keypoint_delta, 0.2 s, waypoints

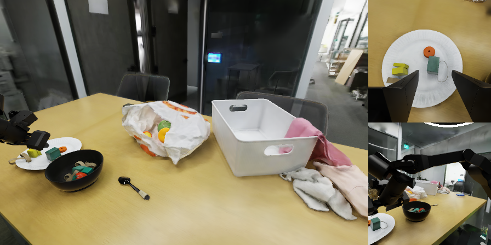R -533 364 563, 12 78 61, 97 3 -24, 54. Camera 455, 0 44 90, 100 0 0

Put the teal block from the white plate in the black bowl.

R502525514496499501504500498
